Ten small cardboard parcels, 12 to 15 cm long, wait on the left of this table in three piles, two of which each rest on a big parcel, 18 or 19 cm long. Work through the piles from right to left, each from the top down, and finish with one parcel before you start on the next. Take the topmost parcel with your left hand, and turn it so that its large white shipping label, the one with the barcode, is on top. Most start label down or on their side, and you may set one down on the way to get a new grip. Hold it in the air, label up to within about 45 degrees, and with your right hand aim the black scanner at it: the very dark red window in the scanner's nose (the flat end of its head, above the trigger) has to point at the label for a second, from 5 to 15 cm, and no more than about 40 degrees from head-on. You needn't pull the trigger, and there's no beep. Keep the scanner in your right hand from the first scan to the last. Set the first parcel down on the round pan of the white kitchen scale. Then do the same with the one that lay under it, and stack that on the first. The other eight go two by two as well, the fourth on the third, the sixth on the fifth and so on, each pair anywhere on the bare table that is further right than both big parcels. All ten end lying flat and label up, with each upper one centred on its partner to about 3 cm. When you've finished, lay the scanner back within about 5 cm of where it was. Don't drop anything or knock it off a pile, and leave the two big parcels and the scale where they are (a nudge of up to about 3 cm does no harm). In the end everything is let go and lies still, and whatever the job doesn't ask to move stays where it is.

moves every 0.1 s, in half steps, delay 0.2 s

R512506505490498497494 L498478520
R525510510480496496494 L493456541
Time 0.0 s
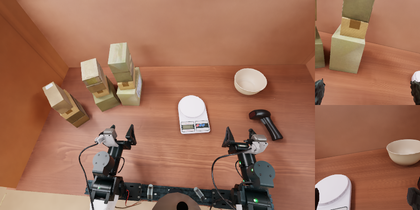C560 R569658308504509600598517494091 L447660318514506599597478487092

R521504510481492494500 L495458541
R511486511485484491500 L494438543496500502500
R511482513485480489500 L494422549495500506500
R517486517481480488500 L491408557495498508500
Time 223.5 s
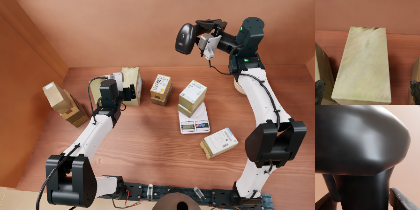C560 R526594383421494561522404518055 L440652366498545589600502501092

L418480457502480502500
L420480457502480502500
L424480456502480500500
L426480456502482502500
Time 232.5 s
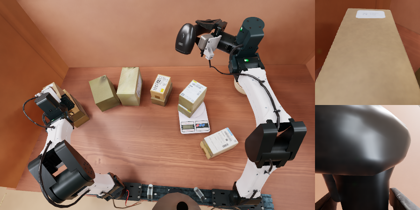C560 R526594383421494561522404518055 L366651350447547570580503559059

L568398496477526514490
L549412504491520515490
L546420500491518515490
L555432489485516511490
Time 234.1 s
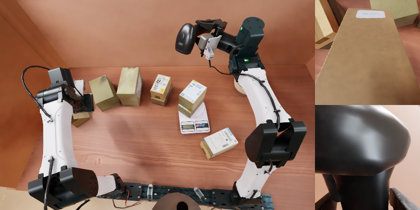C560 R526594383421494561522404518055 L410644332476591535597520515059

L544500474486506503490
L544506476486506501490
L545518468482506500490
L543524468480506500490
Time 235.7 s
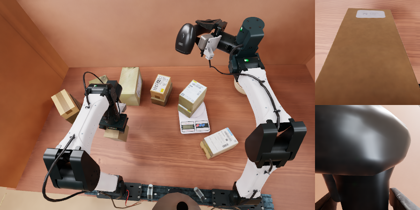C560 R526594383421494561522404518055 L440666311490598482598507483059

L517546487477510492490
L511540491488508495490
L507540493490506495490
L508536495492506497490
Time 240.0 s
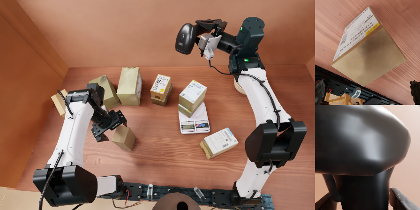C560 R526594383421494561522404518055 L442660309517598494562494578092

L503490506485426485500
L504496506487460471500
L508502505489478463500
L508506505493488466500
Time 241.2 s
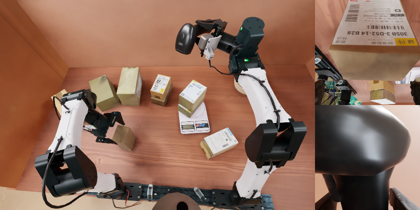C560 R526594383421494561522404518055 L444664309544589487525501597092

L496500502
L496500502
L496500502
L496500500
hold
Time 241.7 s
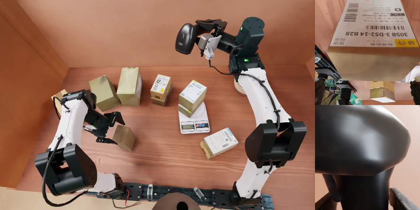C560 R526594383421494561522404518055 L444664309545589488525501597092

hold
hold
hold
L504502504502500498500
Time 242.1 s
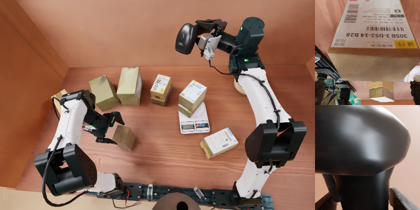C560 R526594383421494561522404518055 L443664309545588488524501597092

L507504509504498498500
L507504507
L506500501
L506500499
L506498499
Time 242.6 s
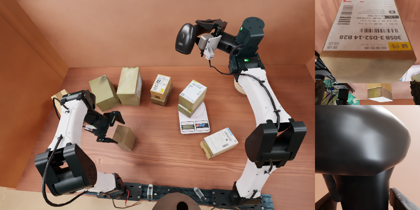C560 R526594383421494561522404518055 L444665310546588490524498597092

L504498500
L504498500
hold
L504502500
L504506498
L504510498
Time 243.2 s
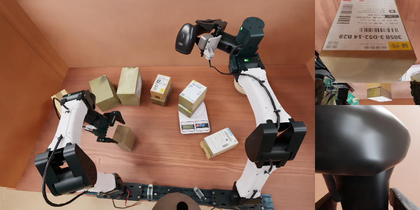C560 R526594383421494561522404518055 L444665311546588490523499597092

L504510498
L504512498
L504514498
L504518498
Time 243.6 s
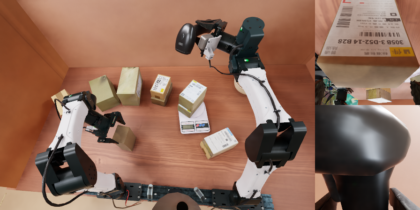C560 R526594383421494561522404518055 L444667311546588491522499597092

L504522498
L504536496
L504548496
L504554496
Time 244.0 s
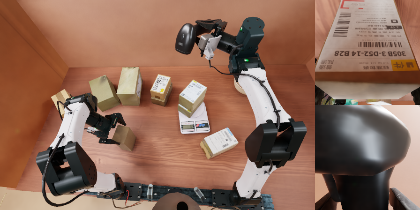C560 R526594383421494561522404518055 L444671311546588492522498597092

L503556494
L503536494
L503516494
L504504498498500498470
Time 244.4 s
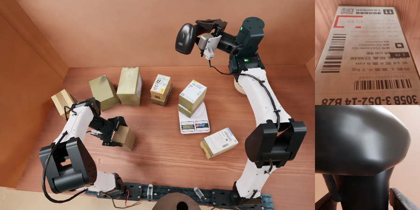C560 R526594383421494561522404518055 L444680310546588491522498597092

L502502500500500498470
L502502498500500500485
L502502498498500500489
L502502498498500500490
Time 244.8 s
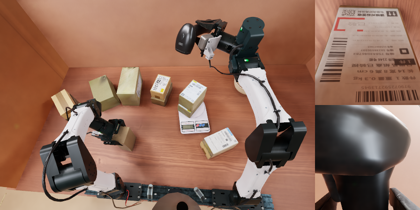C560 R526594383421494561522404518055 L444680310546588491522498598073

L502502498500500500490
L502472498
L502442498
L500440504
L498450520523512506490
L500460522535524509490
L506462520543532510490
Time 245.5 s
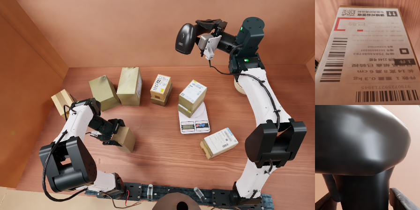C560 R526594383421494561522404518055 L445676309547587488524500597073

L506464520547538514490
L511468517545538514490
L515472513541540515490
L519474512539540515490
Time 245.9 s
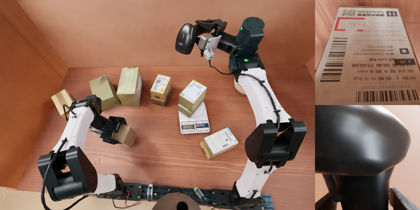C560 R526594383421494561522404518055 L448672311542591499540483590073

L521474514541540515490
L523472516541538515490
L525470516541538515490
L528470518541538515490
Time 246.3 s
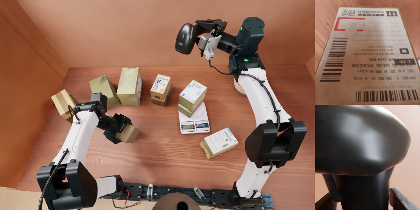C560 R526594383421494561522404518055 L452671313538592507555471578073

L528470520542538517490
L528470522542538517490
L526468524542536517490
L526468524542536517490
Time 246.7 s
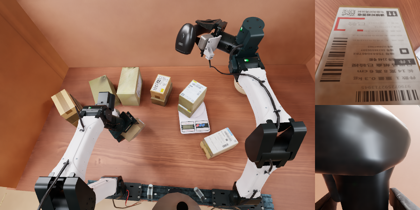C560 R526594383421494561522404518055 L459669317535592519572461557073

L526466526542536517490
R492506497500498500490 L526464526542538517490
R481512492500496500490 L524464528544538516490
R471520488500494500490 L524464526544538516490
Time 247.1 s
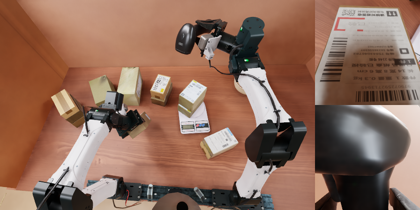C560 R526594383421494561522404518055 L465667320535589528583457535073

R465526485500492498490 L524462526544538516490
R452526478500490500490 L524460526544538516490
R448522474502490500490 L524458526546538516490
R447522472502488500490 L522458524546538516490
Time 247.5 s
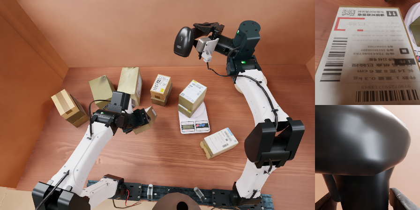C560 R522598383420494559521404519055 L470665324536586536589457513073

R449520472502488500490 L522458522546538518490
R451520470502490500490 L520458522546538518490
R449522470500490500490 L520456522546540516490
R447520470502488500490 L516454521546540516490
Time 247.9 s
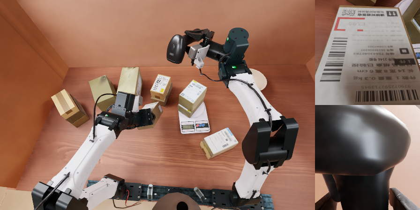C560 R513604379416494554520404521055 L476663327540580545592463485073

R449520470502488500490 L518454519548540516490
R453522472502490500490 L515454515545538514490
R458522476500490500490 L513454511541536513490
R464516479500492500490 L509456509537532511490
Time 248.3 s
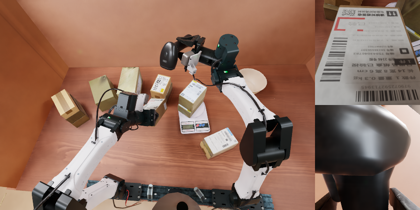C560 R506608376413494549519404521055 L478661330544574550589473463073

R477510484 L509458507529524508490
R479512486 L506452505524518504490
R481512488500496500490 L505448508524514502490
R479512486 L507442509524514500490
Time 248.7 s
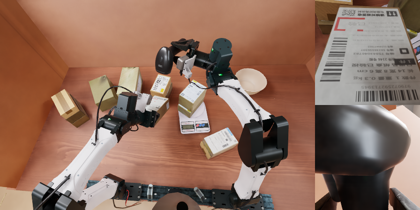C560 R502609375412494547518404522055 L479660331546573551586480453073

R479512488500496500490 L507438511524514500490
R479516488 L507432515526514500490
R479514488500496500490 L506428518526514500490
R483514491 L506426518526510498490
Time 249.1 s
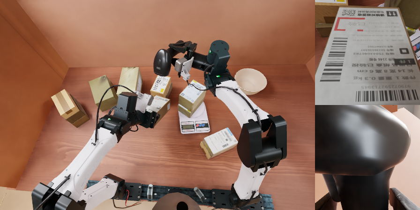C560 R500610373411494545518404522055 L480660330547572551584482448073

R487510493 L506430518524508496490
R492510495 L503436514520506496490
R492510497 L503436514520504496490
R492510497 L503436516520504496490
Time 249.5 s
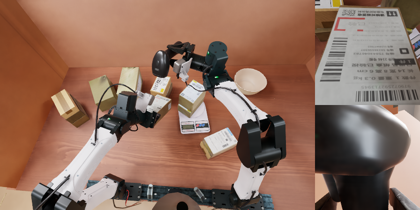C560 R499610373411494544518404522055 L480659330549571550582484445073

R492510497 L503438516520504496490
R494510497 L501446512518502496490
R496506498 L499466506510502497490
L498484504
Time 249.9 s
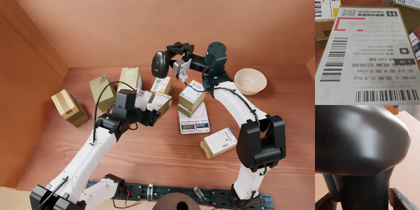C560 R498612372410494544517404522055 L481653332551567554580486442073

L498496502
hold
hold
hold
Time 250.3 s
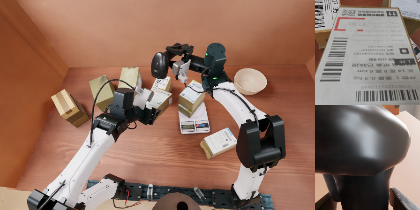C560 R498612372410494544517404522055 L481651332551566555580487442073

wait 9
R527492514 L502530500508492499490
R554486525 L504556498514484499490
R546486522 L497562490506482501490
R561482531500506500490 L494584480500480504490
R563488533498512500490 L495586486508474503490
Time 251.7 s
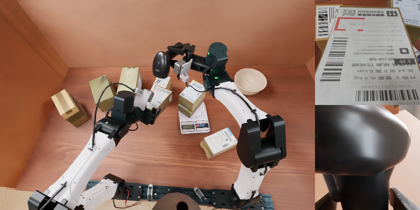C560 R503610374411493545518404520055 L482655333550561562582489444073

R567486534498514500490 L492594483508474503490
R573480534498516500490 L490606483506470503490
R573474530500516500490 L487606489508466503490
R566472526502516500490 L487606489506466505490
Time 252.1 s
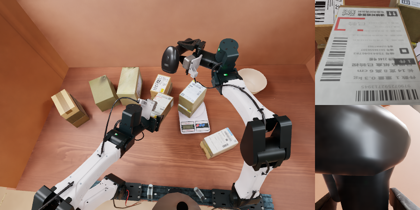C560 R512610378414495551519404522055 L484665332546553571586493449073

R562468523504516500490 L484618495503462510490
R558464521506516499490 L482612502505460510490
R550462516506514501490 L480600502505462510490
R535462511508510501490 L471588494499470510490
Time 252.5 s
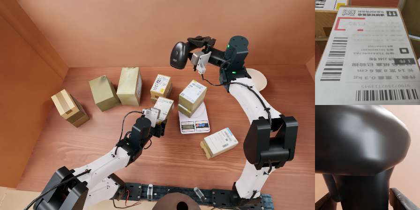C560 R521610382419496558520405522055 L487678333538545581591495459073

R522464504506506501490 L467576491497478510490
R514466501506504501490 L471562488497484508490
R514464501506502499490 L477556486497488508490
R514466501506502499490 L478552482495492508490
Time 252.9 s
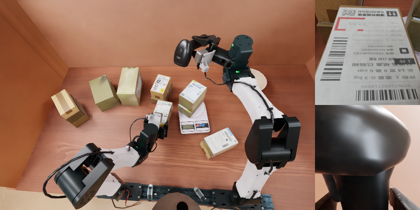C560 R524610383421496561521404521055 L486688335530544585595497468073

R512466501506502501490 L480548482495492506490
R510474499506502501490 L480544482495492506490
R506484497 L480544482497494506490
R504488498 L480542482497494506490
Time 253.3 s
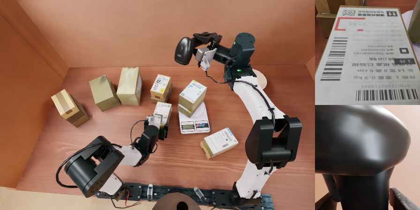C560 R525607383421495561521404519055 L486692335529544585595497469073

R502488498 L480542480495494508490
R500490498 L480534480495494508490
R500494498 L480526482497494506490
L482522481497494506490
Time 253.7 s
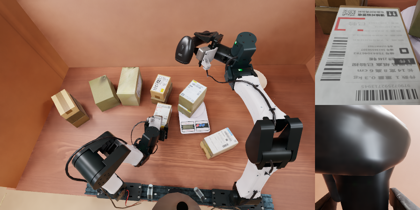C560 R525606383421494561521404518055 L486694335528544585595498469073

L480524482495494506490
L480524482495494508490
L485520485497494506490
L489514493
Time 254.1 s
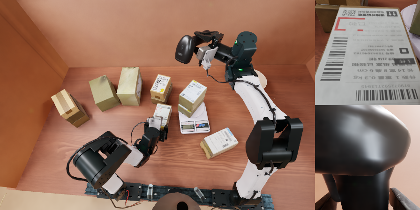C560 R525606383421494561522404518055 L485696333527546585596499471073

L494506497
hold
hold
hold
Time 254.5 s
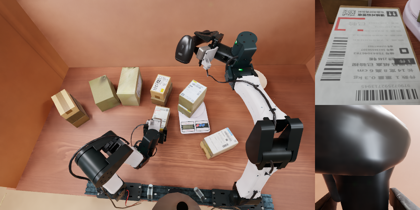C560 R525606383421494561522404518055 L483697332524547585596501472073

hold
hold
L502498500500502498521
L502498500500502500521
L502500500500502500512
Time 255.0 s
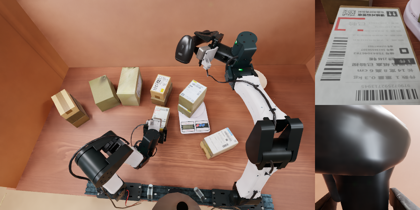C560 R525606383421494561522404518055 L483697333524546585596500472080

hold
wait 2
L500466498
L500430498
L503378508505500494500
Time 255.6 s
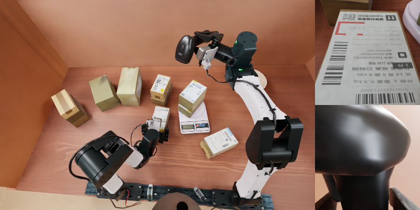C560 R525606383421494561522404518055 L483698332523549584596502472092

L506350520509500491500
L478382526511496489500
L450422530511490489500
L426466526504486496500
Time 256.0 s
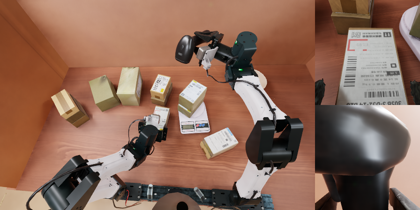C560 R525606383421494561522404518055 L481679331524548585596500473092

L447488515498490500500
L445490511498490502500
L435492510498488502500
L419486513500484502500
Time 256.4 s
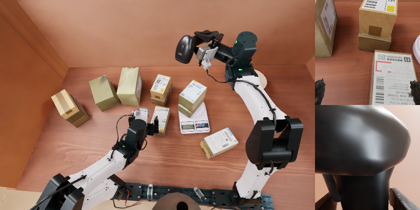C560 R525606383421494561522404518055 L469674335516546587599498484092

L440492507500490502500
L442496503498492502500
L434498502496490502500
L420492503498486502500
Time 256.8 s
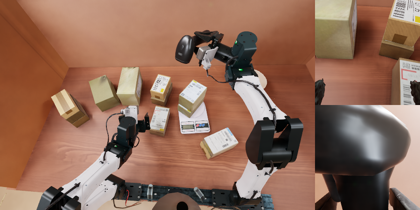C560 R525606383421494561522404518055 L459671337508545589600497492092

L442494501498490502500
L444492501498492502500
L436488499498490502500
L422480501502486502500
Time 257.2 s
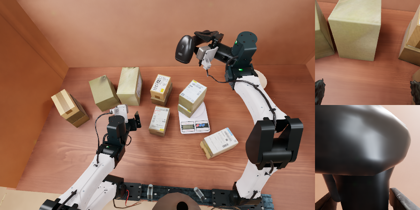C560 R525606383421494561522404518055 L445670337498545589600497504092

L446478505502492502500
L446476505502492504500
L436472503502488504500
L422460505506484503500
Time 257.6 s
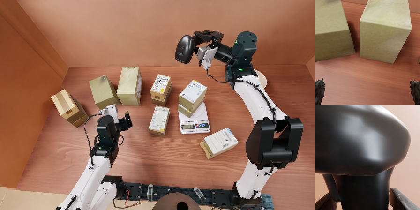C560 R525606383421494561522404518055 L435670337491546588599497512092

L444460507508490503500
L442462507506490503500
L434464506506488503500
L418460505506484505500
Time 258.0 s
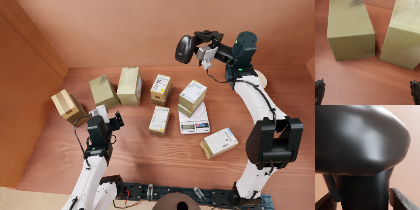C560 R525606383421494561522404518055 L421667336480544587597497524092

L442470507504490506500
L440472507504490506500
L430472506506486505500
L414468505506482505500
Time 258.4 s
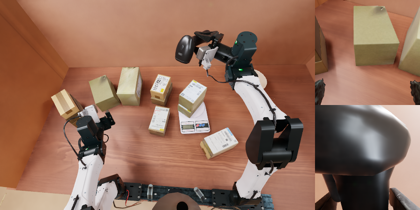C560 R525606383421494561522404518055 L412664335472543586595498532092

L436472507504488504500
L436472507504488506500
L426472508506484505500
L416472505506480505500
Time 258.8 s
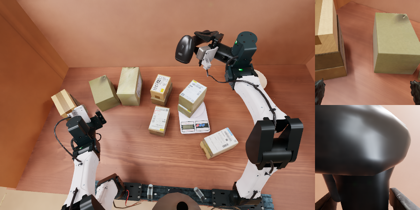C560 R525606383421494561522404518055 L398662334461540583590498544092

L432476506504486506500
L440476505504486506500
L444476507504488506500
L446478507503486506500
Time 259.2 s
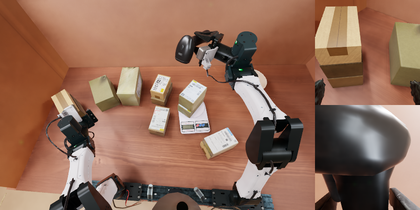C560 R525606383421494561522404518055 L389661334453538580586498551092

L452480506503488506500
L456480506503488506500
L458480504502488504500
L462480503502490504500
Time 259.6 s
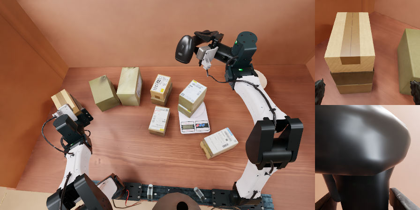C560 R525606383421494561522404518055 L384660335449537578583499556092

L464480503502490504500
L464482503502490504500
L462482503502490504500
L468482503502490504500
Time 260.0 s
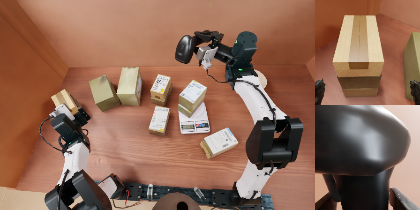C560 R525606383421494561522404518055 L380659335446536576581499559092

L474484502502492504500
L480484502502494504500
L480486504502494502500
L482486504
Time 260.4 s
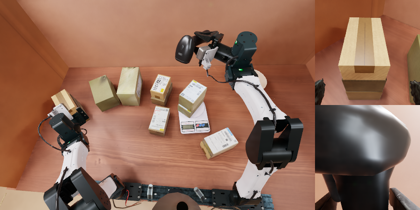C560 R525606383421494561522404518055 L379659335444536575580500560092

L482486504
L486488501
L490494501
L496498500
